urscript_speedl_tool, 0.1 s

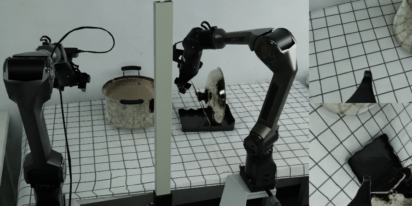R 108 589 1219, -5 87 49, 45 -42 79, 68. L -269 582 1166, 7 78 62, 99 -1 -10, 66. Camera 793, 0 48 88, 100 0 0

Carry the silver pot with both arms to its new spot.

speedl(in_tool([0.067, -0.089, -0.035, -0.03, 0.13, 0.51]), a=5) # right
rq_move(69) # right
speedl(in_tool([0.106, 0.026, 0.093, -0.20, -0.17, 0.05]), a=5) # left
rq_move(101) # left
